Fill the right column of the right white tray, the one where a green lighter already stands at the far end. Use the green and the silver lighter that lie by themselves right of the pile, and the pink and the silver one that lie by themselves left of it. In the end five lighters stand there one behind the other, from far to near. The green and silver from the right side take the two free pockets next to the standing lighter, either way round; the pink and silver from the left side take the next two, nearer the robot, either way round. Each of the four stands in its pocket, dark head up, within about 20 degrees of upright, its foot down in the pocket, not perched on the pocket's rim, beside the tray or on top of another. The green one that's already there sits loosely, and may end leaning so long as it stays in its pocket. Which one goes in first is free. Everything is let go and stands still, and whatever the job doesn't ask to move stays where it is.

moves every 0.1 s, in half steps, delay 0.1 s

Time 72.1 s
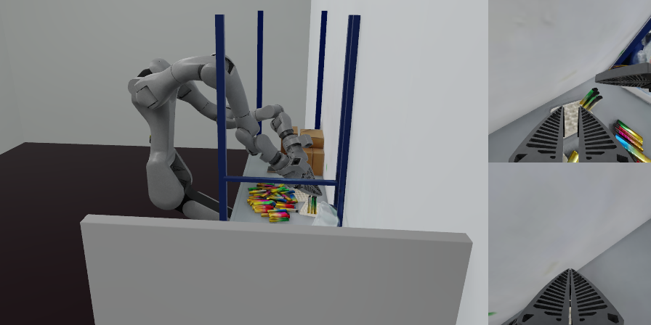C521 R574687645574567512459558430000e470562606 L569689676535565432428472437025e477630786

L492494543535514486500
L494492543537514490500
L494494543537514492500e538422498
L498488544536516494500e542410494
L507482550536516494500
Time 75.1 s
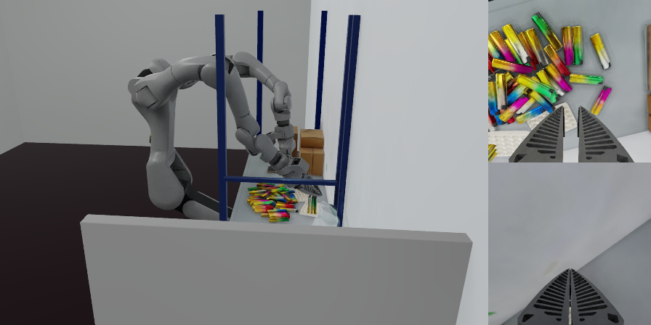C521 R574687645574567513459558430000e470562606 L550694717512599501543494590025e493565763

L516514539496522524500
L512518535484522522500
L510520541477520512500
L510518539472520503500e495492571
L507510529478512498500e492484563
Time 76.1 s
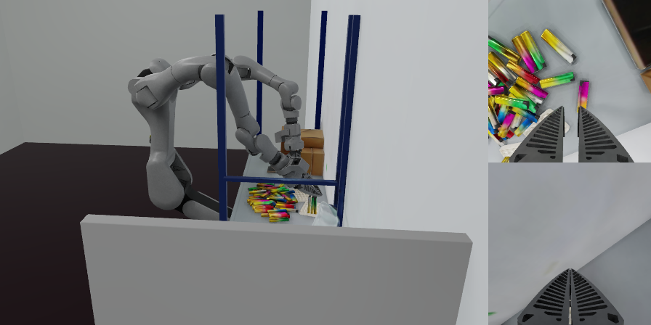C521 R574687645574567513459558430000e470562606 L558699729510597479565510575025e491568777

L509500511501504488500
L509500511501502488500
L509500509501502488500
L507502509501504490500
L507500509501504490500
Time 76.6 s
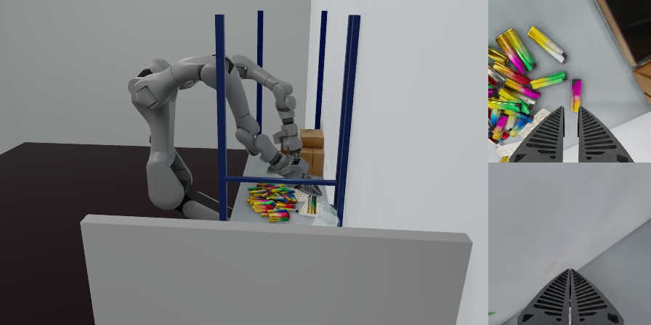C521 R574687645574567513459558430000e470562606 L559699732518596479568503573025e488568784

L507500505499502492500
L504500502
L502498502
hold
hold
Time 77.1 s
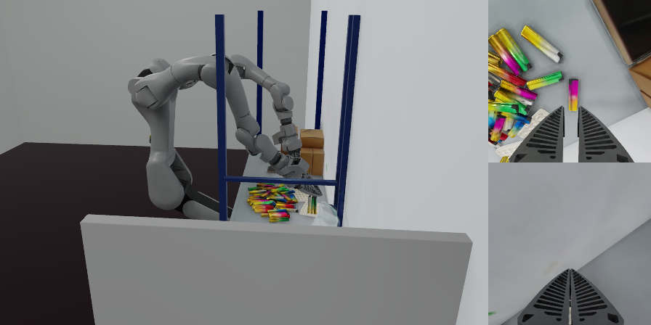C521 R574687645574567513459558430000e470562606 L560699733522595479569501573025e487569788

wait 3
R506506501 L504518500495500494500
R510512503 L506534499493500491500
R509514507 L500540502491500493500
R503510508 L498524500494500497500
R505510508 L494520499
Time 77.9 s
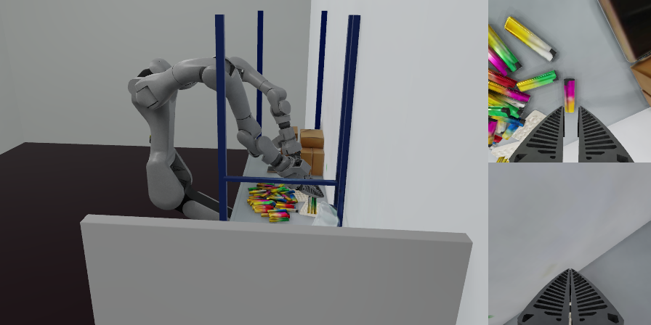C521 R575689645574566512459558430000e471564607 L562704733528593475569499572025e486572791

R507512509 L494520499
R507514509 L494522499
R505512508 L498520500
R503508506 L498512500
R501506506 L496510498
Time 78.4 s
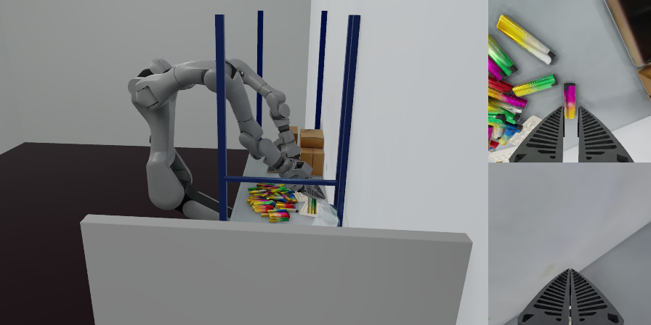C521 R577691646574566512459558430000e472566608 L562707733528592474569500572025e486574792

R499506508 L496512498
R499506508 L496514498
R500504504 L496512498
L498508498
L498506500
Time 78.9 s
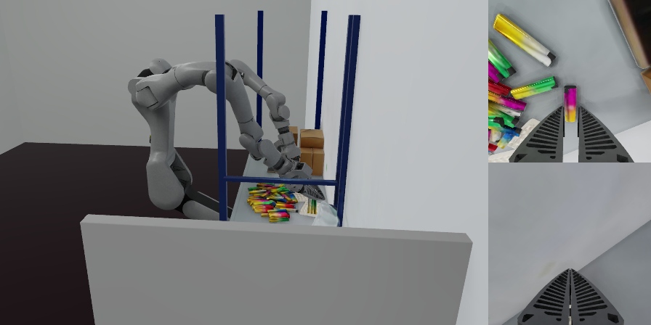C521 R577693647574567512459558430000e473567608 L562709733528593474569500572025e486575791

L498506500
L496506498
L496506498
L496506498500500502494
L496504498500500502494
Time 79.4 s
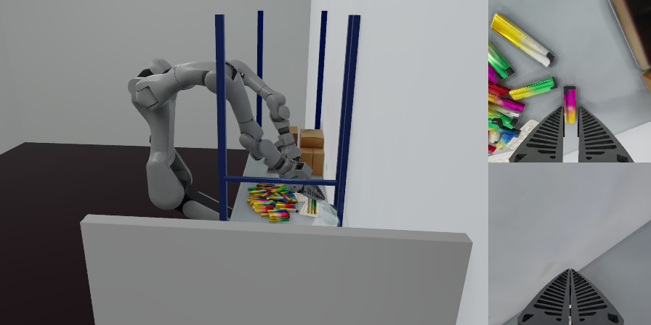C521 R577693647574566513459558430000e473567608 L562710733528593474569500572024e487575791

L496504498500500500485
L496504498500500500487
L496502500500500502488
L496502500500500502492
L496502500500500500492
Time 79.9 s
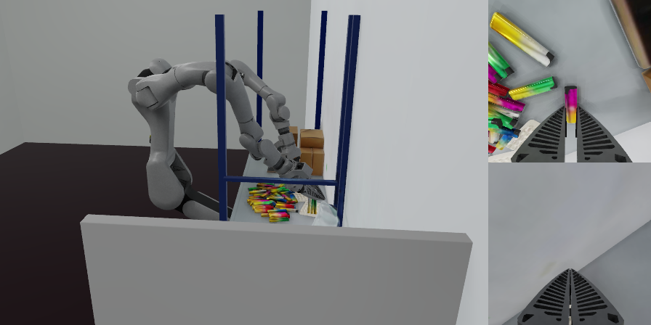C521 R577693647574566513459558430000e473567608 L562710733528593474569500572017e487575791

L498502500500500500492
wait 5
L498494500
L498488500
L496464500507500507490
L502442500511500513490
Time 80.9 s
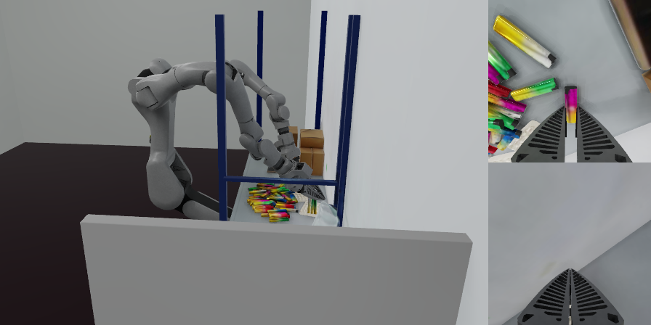C521 R577693647574567513459558430000e473567608 L560709734525594476569500573017e488573788

L501430486514498519490
L492430477517494524490
L480442460514490523490
L471454449510488519490
L469466457510488515490
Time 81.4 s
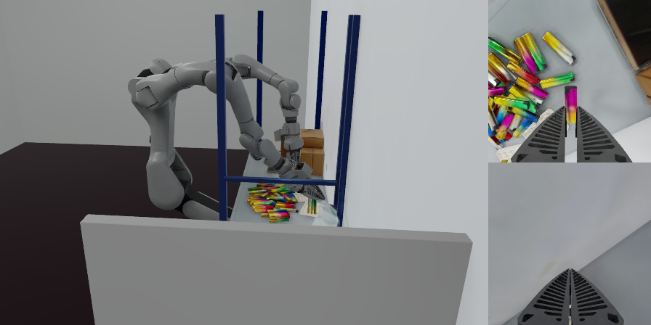C521 R577693647574567513459558430000e473567608 L556696728508599487564505577017e492566771

L475464452511486511490
L478462446515482509490
L485468455513486507490e494486400
L499468454512484497490e487476415
L508456437511478489490
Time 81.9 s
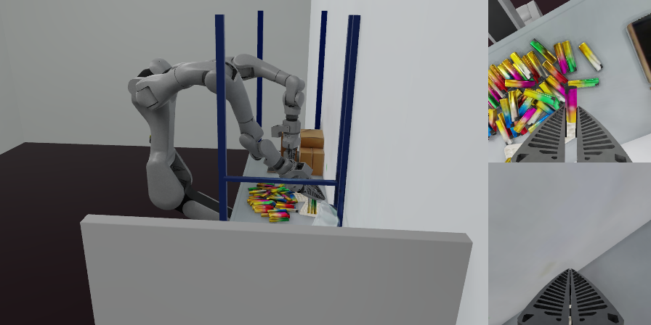C521 R577693647574567513459558430000e473567608 L547689715498600497549503587017e492563750

L515464452511484489490
L517468454499484486490
L516466440486478483490
L512472465487438491490
L511484493492400499490
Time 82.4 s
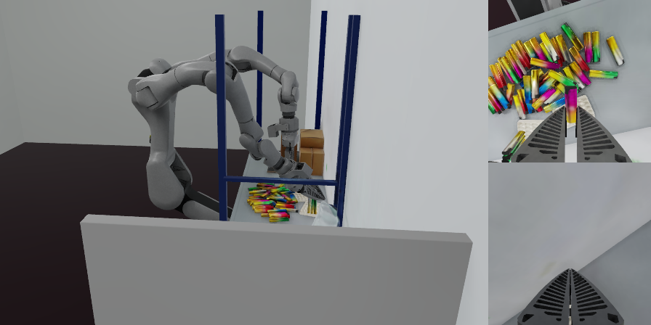C521 R577693647574567513459558430000e473567608 L548683702506600496529502596017e489556746

L517490508494390501490
L511490511498430500490e497484534
L509492513498430500490e499492534
L505500506492402503490
L503500508492386503490
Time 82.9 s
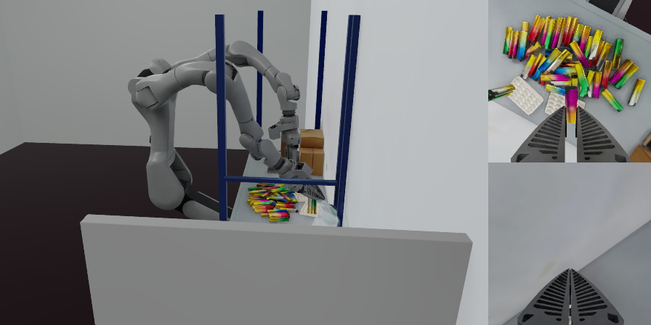C521 R577693647574567513459558430000e473567608 L549681701508600495453508588017e488552752

L507494507492384503490
L507494509494382503490
L505496512494384505490e515526507
L503500512494386505490e523546512
L498510520493380507490
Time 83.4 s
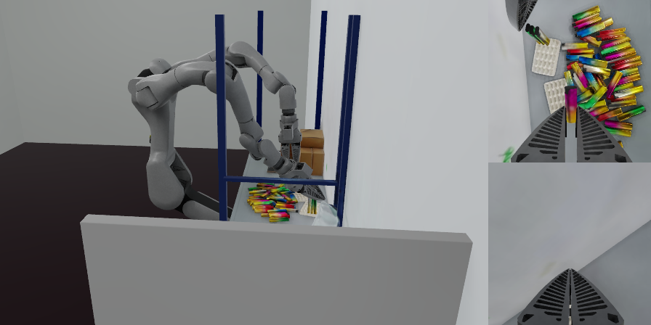C521 R577693647574567513459558430000e473567608 L550679699509599494401509506017e488552753

L494514525495380509490
L495520509492418499490
L492524485487446487490e509528547
L495522468482458478490
L506514455479460470490e499514570
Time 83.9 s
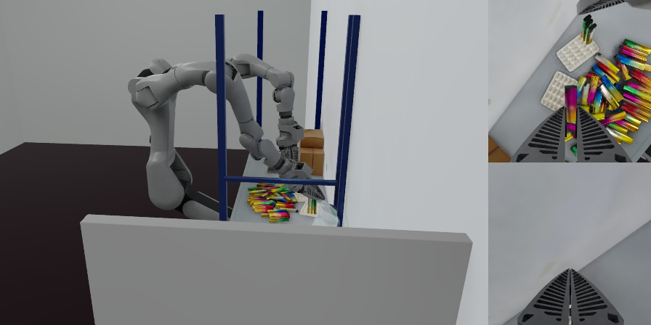C521 R577693647574567513459558430000e473567608 L550682697515598491416508446017e493563758

L506514455477462470490e499522568
L506512455477468472490e500530560
L502514456477476476490
L499514454478480478490
L501514452476480478490
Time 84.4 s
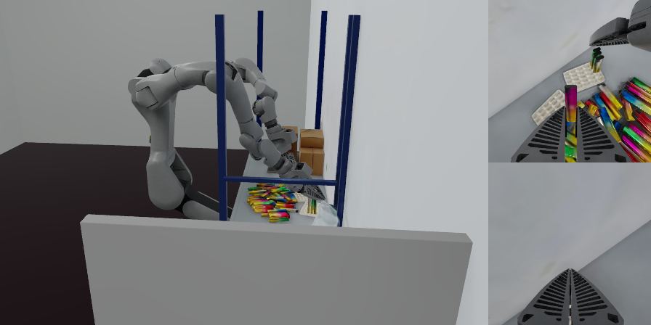C521 R577693647574567513459558430000e473567608 L551686685541589480436513424017e493570771

L501514450476482478490
L497514450474482481490e508542495
L495516452474482481490e508544483
L503506447472484479490
L497514448472486481490
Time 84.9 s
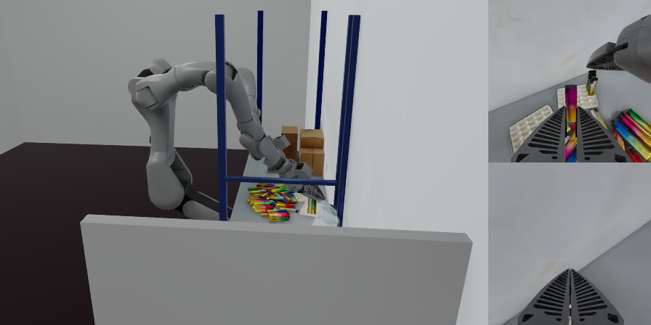C521 R577693647574567513459558430000e473567608 L553689673562573471452506413017e495583771

L493520452472486483490
L493522450472486485490e508536425
L497518452472488485490
L510488445474492481490
L508492459480494484490e494500402
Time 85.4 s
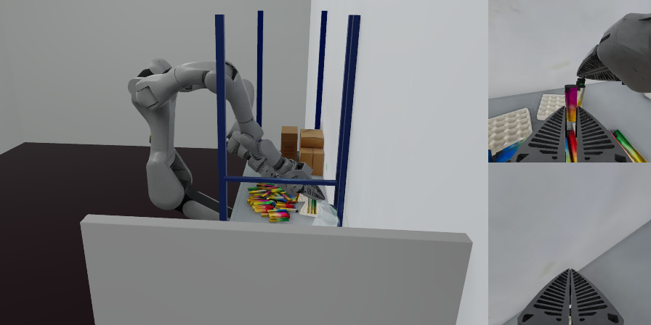C521 R577693647574567513459558430000e473567608 L552695662577553464463490408017e496596756

L511492467484496485490e492508424
L513494471489498487490
L510504479491498491490
L507504485493500493490
L505506491495500494490
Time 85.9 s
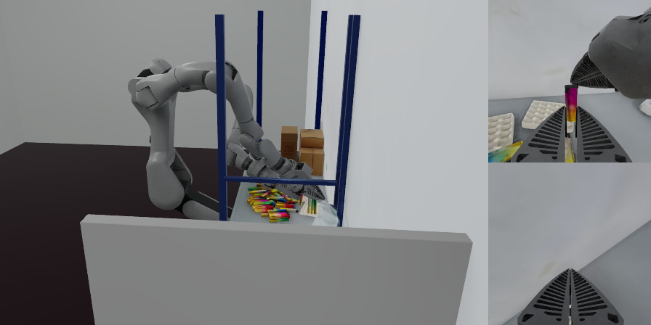C521 R577693647574567513459558430000e473567608 L555695657582542462464486408017e494600742

L505504491495498494490
L505504491495498494490e491512471
L505502487495500494490
L505504491496500496490
L503500492
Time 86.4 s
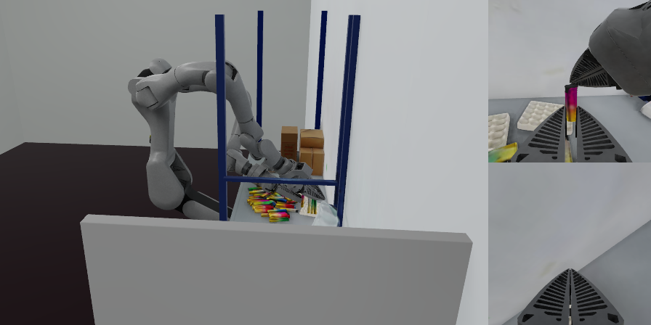C521 R577693647574567513459558430000e473567608 L556698655584537461465484408017e492605737

L502496496e497498486
L502494496e497496488
L503490494
L502492496
L502496498
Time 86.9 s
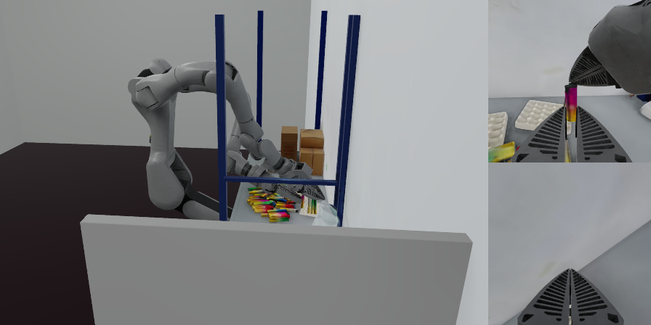C521 R577693647574567513459558430000e473567608 L556698655584537461465483408017e491605736

hold
hold
hold
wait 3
L506508501
L512516501502500502490
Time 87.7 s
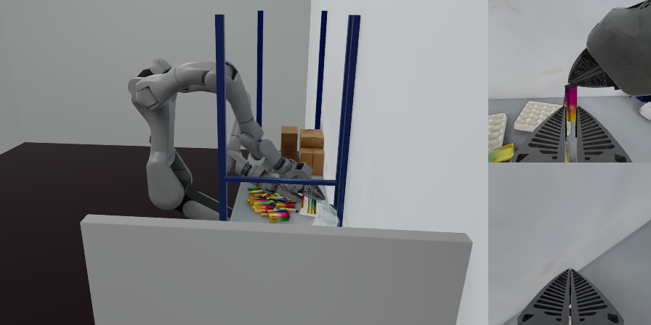C521 R577693647574567513459558430000e473567608 L556697654584536461464483408017e491605736

L512520501502502504490
L510518499
L506514503e496492484
L502514502e496492478
L505500491
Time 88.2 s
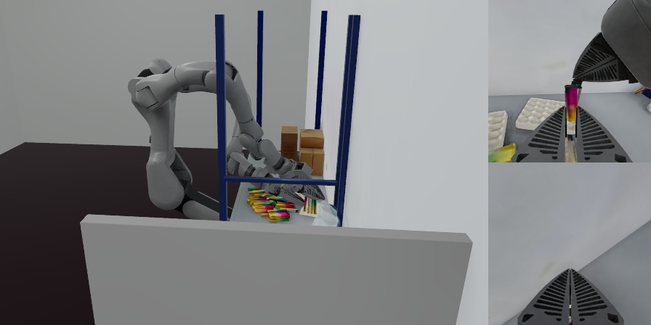C521 R577693647574567513459558430000e473567608 L559702655583539461464484408017e491606735

L504506498
L502510502
L498514500e494496484
L496514500e494496481
L496506498
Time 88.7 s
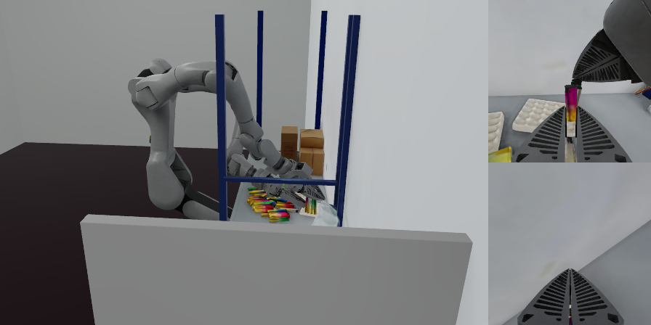C521 R577693647574567513459558430000e473567608 L560703655584538460464483408017e490606733

L494506501
L494506503
L492506503
L494506503e497490488
L494506503e497492488
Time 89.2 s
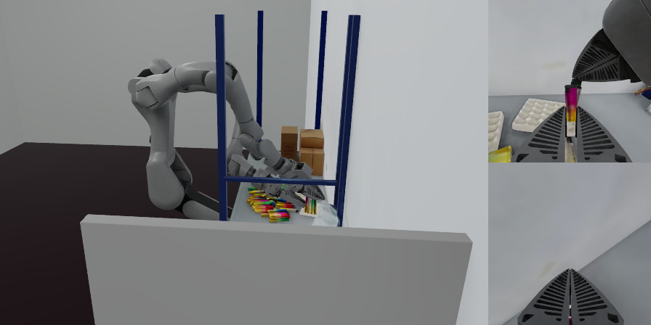C521 R577693647574567513459558430000e473567608 L560703655584537460464483408017e490606732

L496506500
L496506500
L496506500
L496506500
L496504500
L498504502
L498504502
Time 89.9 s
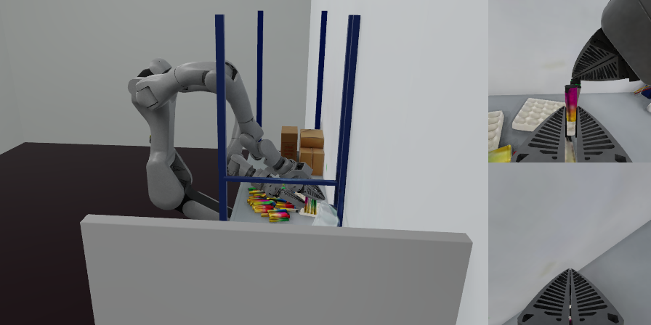C521 R577693647574567513459558430000e473567608 L559703655584538460464483408017e489605730

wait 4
L502500500
L504500500
hold
hold
hold
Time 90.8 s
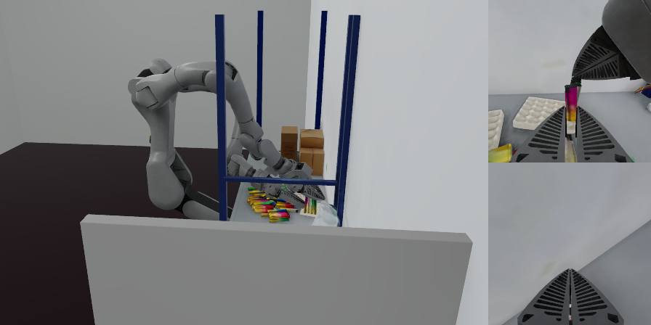C521 R577693647574567513459558430000e473567608 L559703655584538460464483408017e489605730

hold
L504500500
L504500500
L504502500
L502504500
L502504500e499494492
Le499492492
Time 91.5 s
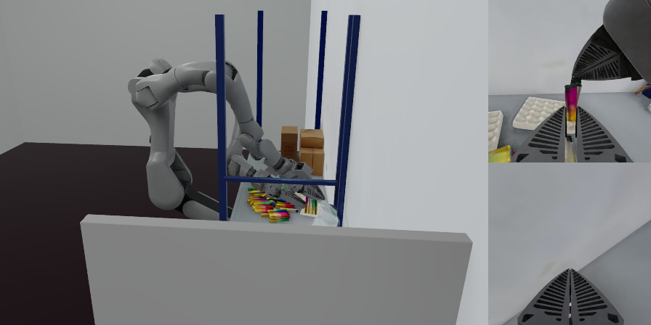C521 R577693647574567513459558430000e473567608 L560704654584538460464483408017e489606730

hold
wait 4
L500502504
L501502506
L501502506
L501502508
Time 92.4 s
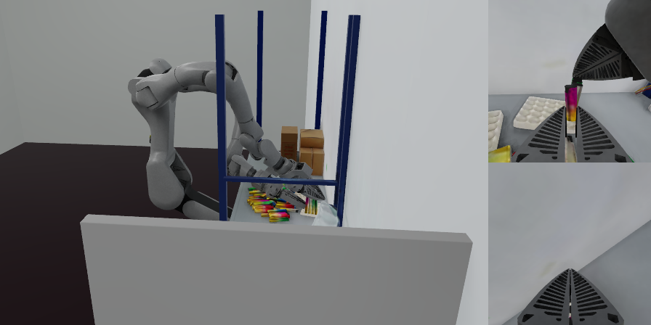C521 R577693647574567513459558430000e473567608 L560704655584538460464483408017e489605729

L499504508
L499506506
L500504502
hold
Le499492494
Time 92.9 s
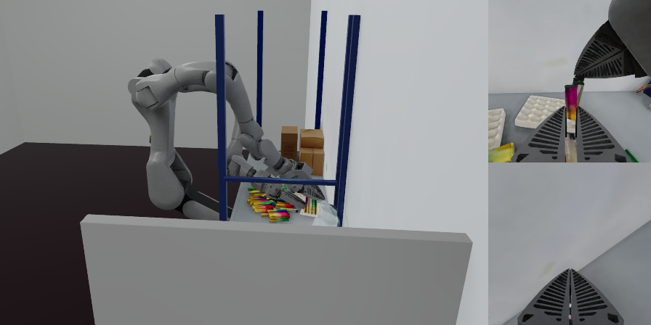C521 R577693647574567513459558430000e473567608 L560705656583538460464483408017e489606729

Le499492494
hold
hold
hold
L500500500506500499490
L500500500510500499490
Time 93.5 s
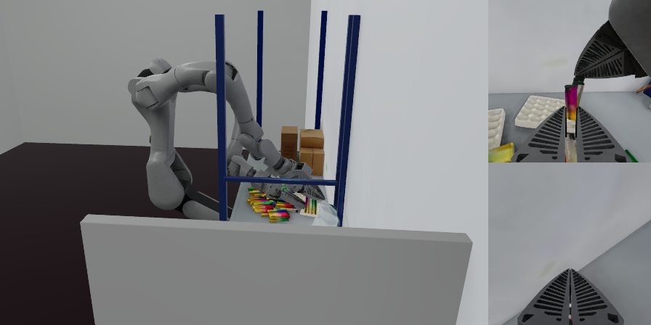C521 R577693647574567513459558430000e473567608 L560705655584538460464484408017e488605728

L500502498512500497490
L500500496512500497490
L500500496512500497490
L500500496510500495490
L498500496510500495490
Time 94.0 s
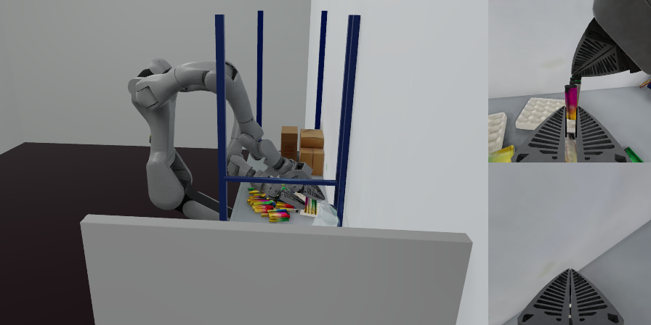C521 R577693647574567513459558430000e473567608 L560705655585539464464492407017e487603724

L497500494512500497490
L500500496508502497524
L500500498502502500524
L500498498500500500517
L502494496
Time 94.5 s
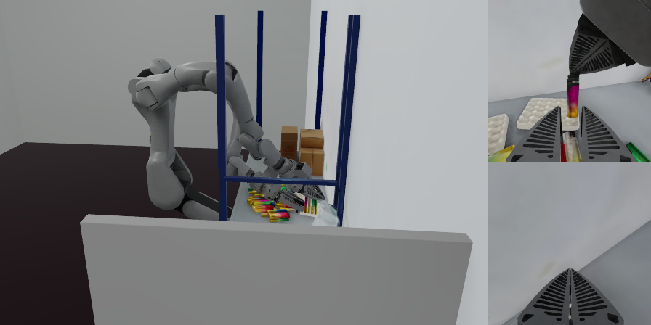C521 R577693647574567513459558430000e473567608 L559706655585540466464499407038e486603722

L501494494
L504494498
L502496498
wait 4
L483486508502502504500
L462474518503502506500
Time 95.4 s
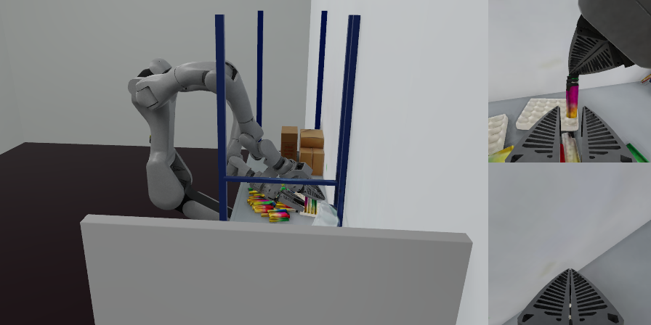C521 R577693647574567513459558430000e473567608 L558705655585540466464499407039e486601722

L476466539509506511500
L494464557514512517500
L508468558513510513500
L514468561513510513494e513404551
L513472565516514516495e506394562
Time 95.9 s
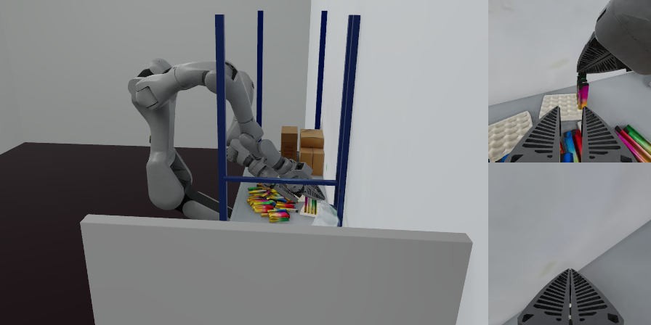C521 R577693647574567513459558430000e473567608 L554699665577553464456503410038e491582732

L516470561516512515500
L517472565516512515500
L511474569518516518500
L511478553515512513500
L507478552516512515495
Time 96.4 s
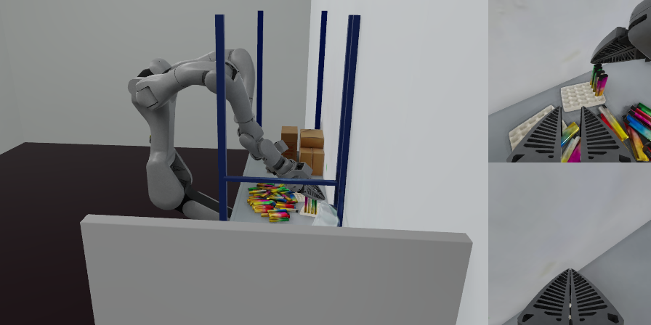C521 R577693647574567513459558430000e473567608 L555694680563569464444508418034e490559746

L498486562520518520495e477436549
L501484568524518522500e474442541
L496488563525518524500
L489492553523518524500
L486498556523518524500
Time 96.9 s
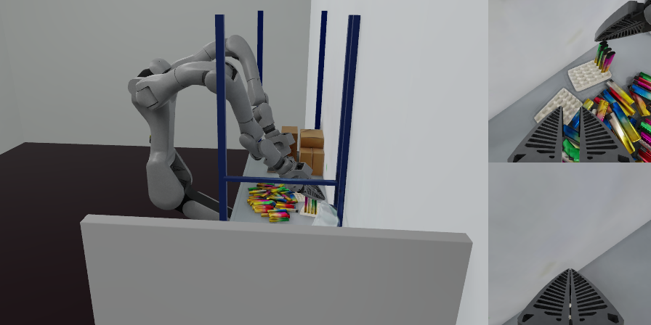C521 R577693647574567513459558430000e473567608 L553692695542586470429510430029e485546752

L483502554525518524500
L483502552524520522500e500502480
L481504552524520522500e504512479
L477508553525518526500
L487506529523558508500
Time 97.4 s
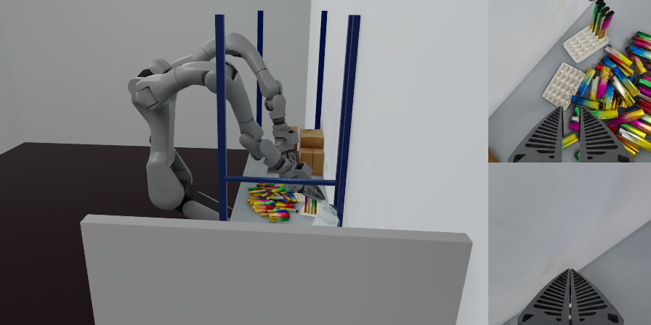C521 R577693647574567513459558430000e473567608 L548692708519597484417507445029e483544747

L497506510519596492500
L489504495515608490500e502496520
L489500489513608491500e505498532
L489502493513612491500
L483506496515616490500
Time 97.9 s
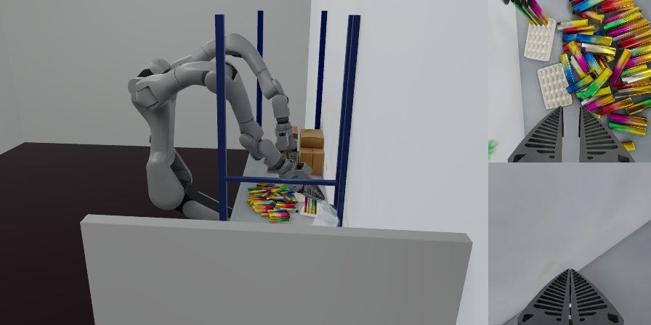C521 R577693647574567513459558430000e473567608 L549692711516598489406518528029e483545745

L483504494515612490500e508508523
L487502493515608490500e513514529
L490506499515608490500
L486506497515610492500
L486506499515608492500e511518505
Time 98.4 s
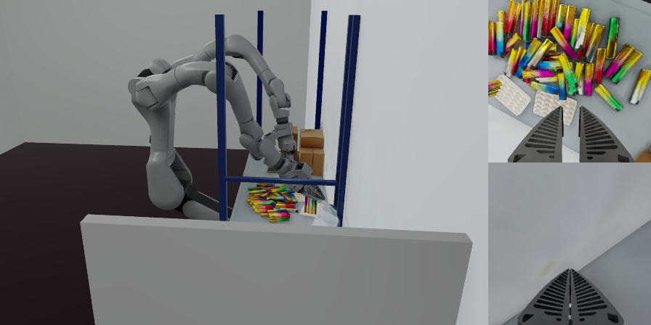C521 R577693647574567513459558430000e473567608 L549692710516598488489514598029e485547748

L486506501517606492500e509514509
L488508503515604492500
L486508505510568497500
L486506503512566495500
L490504503510552495500
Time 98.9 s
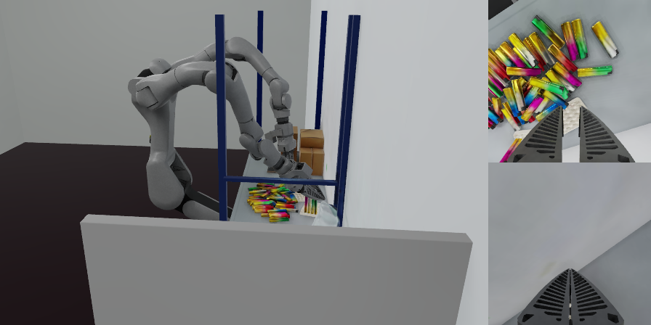C521 R577693647574567513459558430000e473567608 L549692710516598488557501582029e485548747

L488504499510558495500e498496504
L494502503508548495500e501498508
L492504501508560497500
L496502500508550495500
L492502499509564493500
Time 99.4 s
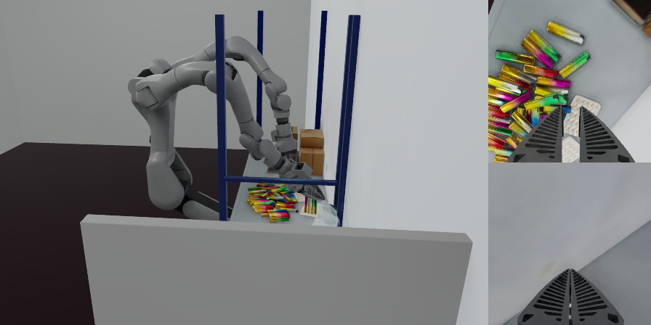C521 R577693647574567513459558430000e473567608 L548692710515598488590492543029e485547747

L496502504515594488500
L492502497515606490500
L491500495515608490500e499496510
L491500495515608488500e502500516
L492502497513608489500
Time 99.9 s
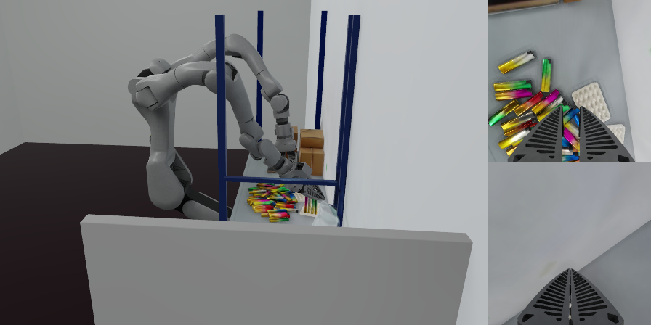C521 R577693647574567513459558430000e473567608 L549692710515598489588481457029e484545746

L490502499513606491500
L494500499515606490500
L480506524516566500500
L465514552517524512500e512516517
L475514549515510513500e515516525
